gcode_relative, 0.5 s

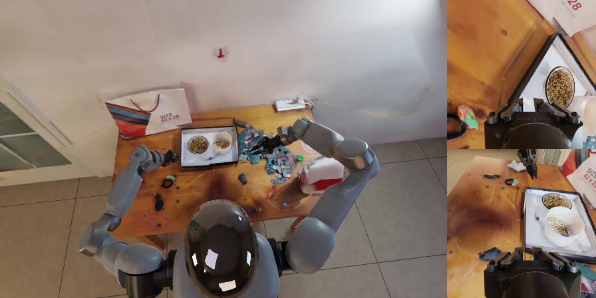R 541 -190 133, 6 75 -66, 100 1 10, 18. L 584 192 83, 42 -38 -82, 49 -67 56, 20. Camera -86 -8 1303, 49 -3 -87, -11 -99 -3

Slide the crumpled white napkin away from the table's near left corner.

T1 G91 G1 X0.0 Y0.0 Z0.0 A0.0 B0.0 C0.0 S17.9
T2 G91 G1 X-35.5 Y51.6 Z3.1 A7.3 B-0.5 C-5.7 S19.8
